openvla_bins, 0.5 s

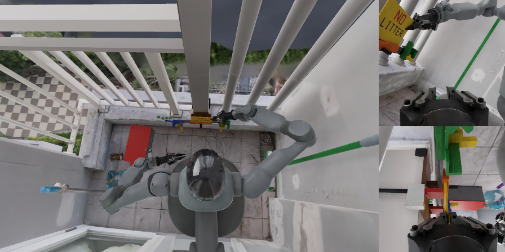R 148 -46 1505, -75 14 65, -4 97 -26, 4. L -41 208 1516, 98 -20 5, 17 65 -74, 21. Camera 1834, -7 -27 -96

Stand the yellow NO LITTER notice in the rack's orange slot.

123 128 130 128 145 123 0 128 128 128 128 128 128 51
